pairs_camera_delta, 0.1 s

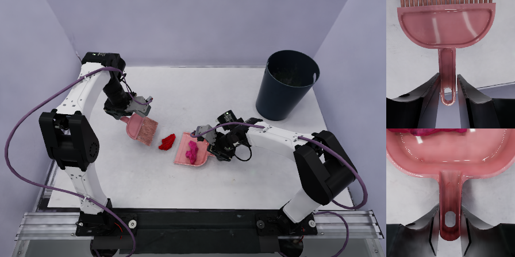R 106 106 889, -43 39 82, 26 -81 52, 24. L -272 -51 842, 12 57 82, -25 81 -53, 23. Camera 845, 0 -51 -86

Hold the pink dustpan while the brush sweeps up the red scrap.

R: position x=-3 y=-9 z=+1 rotation rx=+1.9 ry=-0.3 rz=+0.7 grip=-24 | L: position x=+3 y=+0 z=-3 rotation rx=-0.3 ry=+0.1 rz=+0.4 grip=-23
